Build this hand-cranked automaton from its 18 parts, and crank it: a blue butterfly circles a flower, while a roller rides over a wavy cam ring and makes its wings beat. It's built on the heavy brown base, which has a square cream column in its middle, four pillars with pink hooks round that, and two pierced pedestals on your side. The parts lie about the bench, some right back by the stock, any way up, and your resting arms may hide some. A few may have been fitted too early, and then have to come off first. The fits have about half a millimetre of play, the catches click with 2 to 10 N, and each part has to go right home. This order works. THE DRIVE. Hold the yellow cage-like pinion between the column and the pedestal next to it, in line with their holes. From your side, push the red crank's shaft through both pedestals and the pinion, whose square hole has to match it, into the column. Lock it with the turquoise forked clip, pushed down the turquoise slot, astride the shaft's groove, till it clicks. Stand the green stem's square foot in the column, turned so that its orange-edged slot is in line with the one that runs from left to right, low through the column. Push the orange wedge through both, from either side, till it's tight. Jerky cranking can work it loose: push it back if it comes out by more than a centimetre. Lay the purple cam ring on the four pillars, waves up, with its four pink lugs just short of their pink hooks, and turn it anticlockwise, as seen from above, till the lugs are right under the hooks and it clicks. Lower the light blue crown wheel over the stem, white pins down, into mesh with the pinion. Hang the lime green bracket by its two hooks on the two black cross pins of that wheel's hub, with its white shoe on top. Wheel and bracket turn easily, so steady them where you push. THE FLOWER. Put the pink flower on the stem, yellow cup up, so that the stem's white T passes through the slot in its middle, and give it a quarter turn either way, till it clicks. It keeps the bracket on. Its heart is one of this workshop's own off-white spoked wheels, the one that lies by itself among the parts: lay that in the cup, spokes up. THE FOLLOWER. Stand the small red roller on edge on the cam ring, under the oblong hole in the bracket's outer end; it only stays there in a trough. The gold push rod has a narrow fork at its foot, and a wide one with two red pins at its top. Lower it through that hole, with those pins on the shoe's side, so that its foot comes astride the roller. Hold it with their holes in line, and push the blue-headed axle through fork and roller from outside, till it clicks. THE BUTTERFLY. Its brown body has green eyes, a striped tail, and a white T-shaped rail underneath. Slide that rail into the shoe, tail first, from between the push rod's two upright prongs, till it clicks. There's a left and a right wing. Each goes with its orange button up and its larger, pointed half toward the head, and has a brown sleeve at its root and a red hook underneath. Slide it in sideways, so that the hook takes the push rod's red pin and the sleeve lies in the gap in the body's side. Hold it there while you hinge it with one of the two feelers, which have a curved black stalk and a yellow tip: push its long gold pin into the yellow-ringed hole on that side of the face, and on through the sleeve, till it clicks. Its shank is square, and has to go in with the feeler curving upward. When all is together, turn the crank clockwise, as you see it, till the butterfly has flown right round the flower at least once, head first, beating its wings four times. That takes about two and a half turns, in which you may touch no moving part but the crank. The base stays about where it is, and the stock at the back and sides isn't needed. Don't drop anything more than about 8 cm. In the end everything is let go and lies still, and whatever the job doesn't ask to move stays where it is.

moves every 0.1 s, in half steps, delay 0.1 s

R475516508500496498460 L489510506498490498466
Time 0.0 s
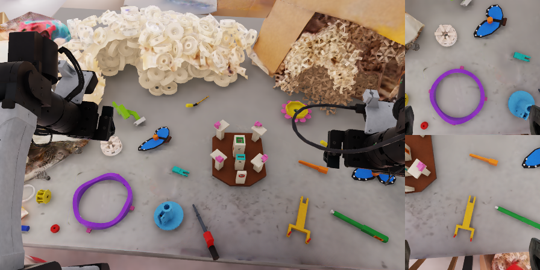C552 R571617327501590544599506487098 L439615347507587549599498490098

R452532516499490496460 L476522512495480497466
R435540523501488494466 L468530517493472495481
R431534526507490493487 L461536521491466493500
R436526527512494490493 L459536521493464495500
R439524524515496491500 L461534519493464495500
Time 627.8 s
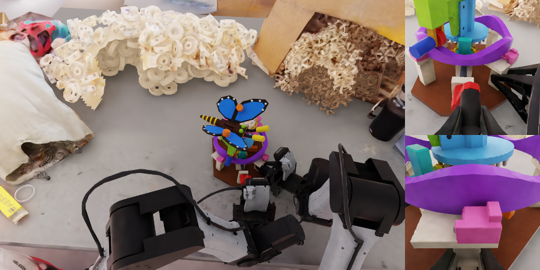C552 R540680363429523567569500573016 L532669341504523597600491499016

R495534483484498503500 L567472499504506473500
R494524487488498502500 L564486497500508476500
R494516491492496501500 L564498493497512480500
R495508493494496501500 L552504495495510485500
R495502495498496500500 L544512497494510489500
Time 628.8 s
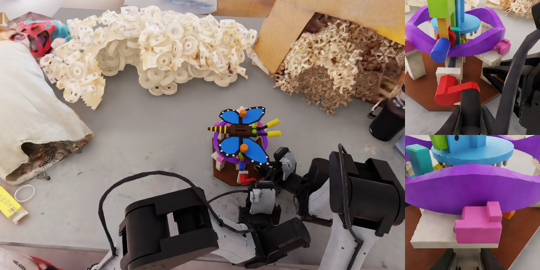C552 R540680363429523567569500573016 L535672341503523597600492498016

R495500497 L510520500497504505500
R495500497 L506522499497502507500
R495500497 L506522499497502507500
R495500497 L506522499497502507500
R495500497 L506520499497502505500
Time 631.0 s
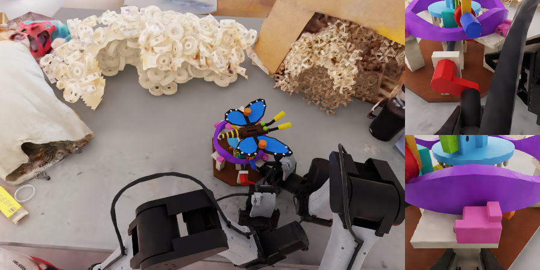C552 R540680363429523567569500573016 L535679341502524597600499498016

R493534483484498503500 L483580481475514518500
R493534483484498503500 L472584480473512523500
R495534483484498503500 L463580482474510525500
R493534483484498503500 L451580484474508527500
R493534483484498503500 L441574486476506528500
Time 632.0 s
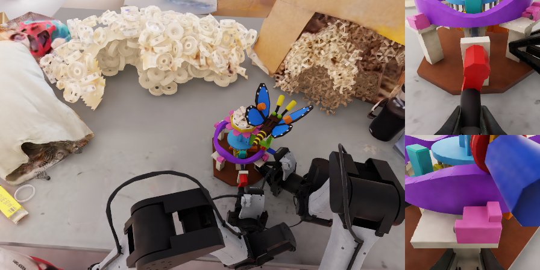C552 R540680363429523567569500573016 L527681341500526597600504499016

R495534483484498503500 L425502502498490523500
R493534483484498503500 L428488506501488520500
R493534483484498503500 L436474507507486515500
R495534483484498503500 L441458510512482510500
R493534483484498503500 L449442511517480503500
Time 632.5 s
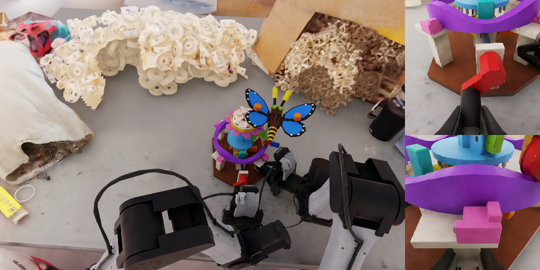C552 R540680363429523567569500573016 L524679341500527596600503499016

R495534483484498503500 L456428514520480497500
R495534483484498503500 L466414514524478488500
R495534483484498503500 L476402514527478481500
R493534483484498503500 L488396514528478475500
R493534483484498503500 L499388516531478466500
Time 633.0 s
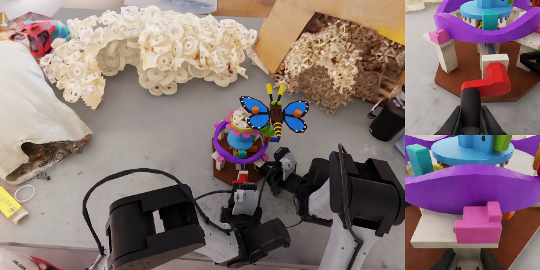C552 R540680363429523567569500573016 L523676341499527596600503500016

R493534483484498503500 L513380514530480461500
R495534483484498503500 L525372514531480454500
R495534483484498503500 L539372514530484450500
R493534483484498503500 L553372511527488445500
R493534483484498503500 L566378509524492439500
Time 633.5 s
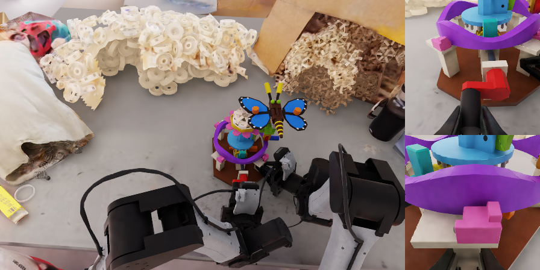C552 R540680363429523567569500573016 L523674341498525597600505501016

R495534483484498503500 L581384509522496436500
R495534483484498503500 L592396505517500434500
R493534483484498503500 L598414504511504435500
R493534483484498503500 L585448500506506448500
R493534483484498503500 L564460497506504461500
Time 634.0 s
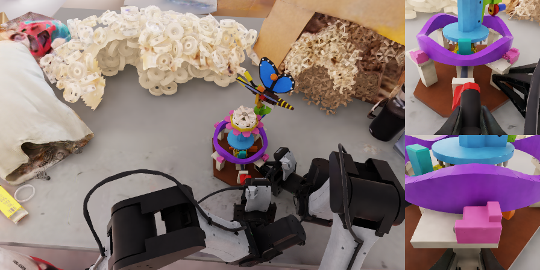C552 R540680363429523567569500573016 L533669341503523597600493498016

R495534483484498503500 L560472496503506467500
R495534483484498503500 L560482494499508472500
R493534483484498503500 L556498493496510476500
R493534483484498503500 L553512489493512483500
R495534483484498503500 L545522488490512488500
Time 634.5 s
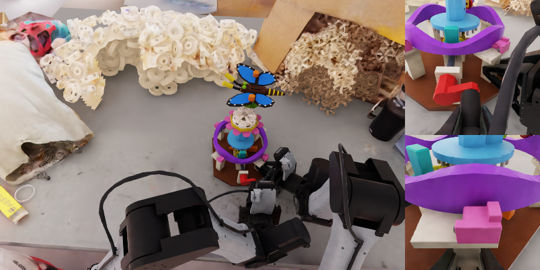C552 R540680363429523567569500573016 L536674341504524597600494498016

R495534483484498503500 L538534487487514492500
R493534483484498503500 L528542487485514496500
R493534483484498503500 L520550485482514501500
R495534483484498503500 L510558484481514505500
R495534483484498503500 L499570482478514512500
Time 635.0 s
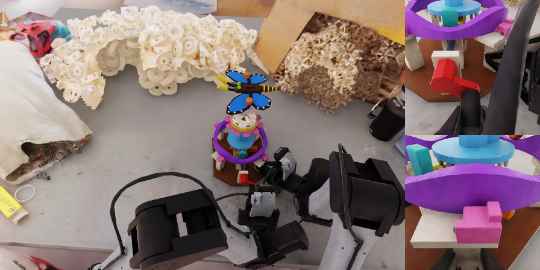C552 R540680363429523567569500573016 L535679341502525597600499498016

R493534483484498503500 L489576482476514516500
R493534483484498503500 L479580481475512518500
R495534483484498503500 L466580481475512522500
R495534483484498503500 L459578483476510524500
R493534483484498503500 L447574485476506526500
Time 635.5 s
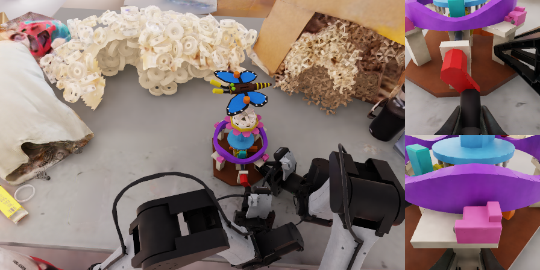C552 R540680363429523567569500573016 L532681341501525597600502499016

R495534483484498503500 L439568486477504530500
R495534483484498503500 L431560489479502530500
R495534483484498503500 L426550492483500531500
R493534483484498503500 L424536494487496529500
R493534483484498503500 L422524497490494528500
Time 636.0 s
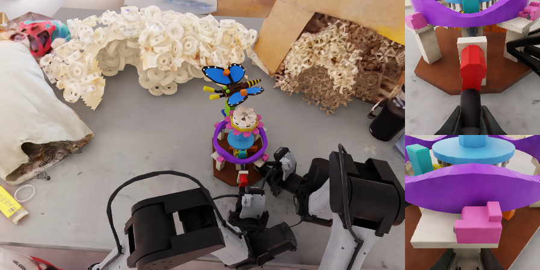C552 R540680363429523567569500573016 L528681341500526596600503499016

R495534483484498503500 L423508501496490527500
R495534483484498503500 L423494503500488524500
R495534483484498503500 L430478506505486517500
R493534483484498503500 L433460509511482514500
R493534483484498503500 L441446510515480508500
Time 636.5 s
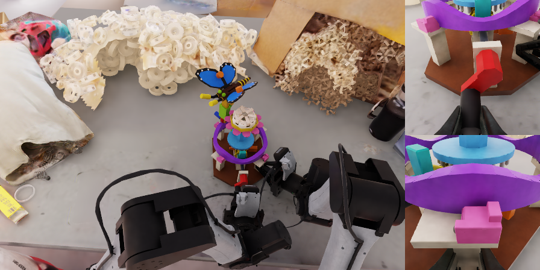C552 R540680363429523567569500573016 L524679341500528596600503499016

R493534483484498503500 L451432512520480501500
R495534483484498503500 L460418513523478492500
R495534483484498503500 L470406515528478483500
R494524487488498502500 L482398515529478477500
R494516489492496501500 L492388515532478470500
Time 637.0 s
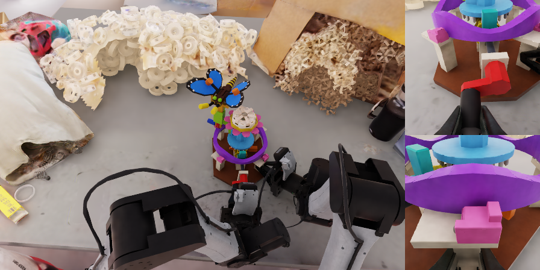C552 R540680363429523567569500573016 L523676341500527596600503499016

R494516489492496501500 L494394515530478471500
R495508493496496501500 L504402512525482469500
R495498497500496500500 L516410510521486466500
R495498497 L519420507517488469500
R495500497 L521428507515492471500
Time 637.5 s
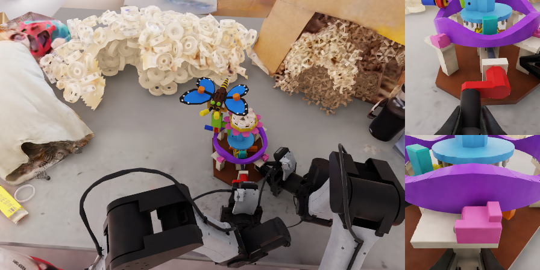C552 R540680363429523567569500573016 L523675341499527596600504500016

R495500497 L523434504513494471500
R495498497 L525440504513494469500
R495500497 L527446504510496472500
R495500497 L529452501508498472500
R495498497 L531456501506500475500
R495500497 L531458501506500475500
R495500497 L531458501506500475500
R495500497 L531456501508500474500
R495500497 L531456501508500474500
R495500497 L531456501508500474500
R495500497 L531456501508500472500
R495500497 L531456501508500472500
R495498497 L531456501508500472500
R495500497 L531456501508500472500
R495498497500496500490 L524462500507500479490
R497498496 L520464501505500483490
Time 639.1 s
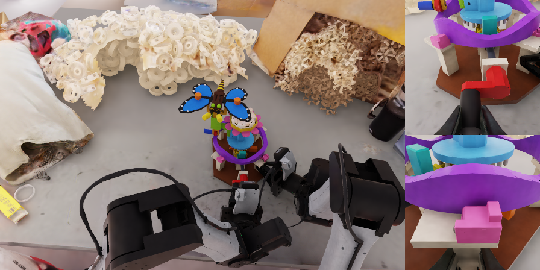C552 R540680363429523567569500573016 L523675341499527596600505500016

R498498498500498500490 L514468500504500487490
R498496498 L510472500502500489490
R500496498 L506476499501500494490
R500496500 L502478500501500496490
R500496500500500500521 L502478500501500496527
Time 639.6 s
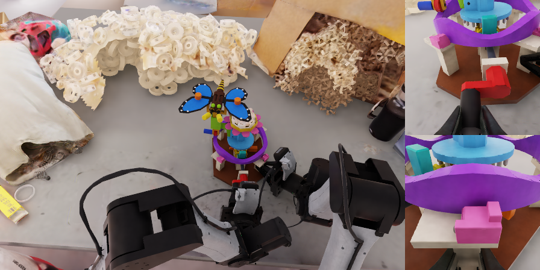C552 R540680363429523567569500573016 L523675341499527596600506499016

R500496500500500500521 L502478500501500496527
R502496502500502500515 L502476500503498493519
R512494512500508500500 L496470501507494495500
R512494512498508500500 L494466503509494494500
R512494512498508500500 L494466503509492494500
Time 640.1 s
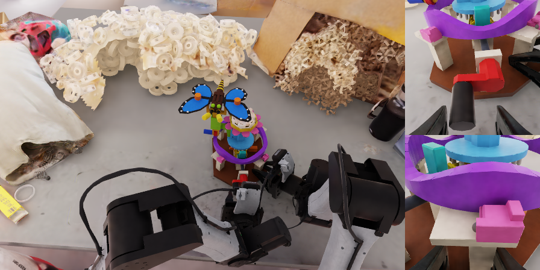C552 R538681361427522564566499575036 L524677340502531595600507496041

R512494512500508500500 L494466503509492492500
R512494512500508500500 L494466503509492492500
R512494512500508498500 L496472503507494493500
R512494512502506498500 L498482500505496495500
R510492512504506497500 L500494500
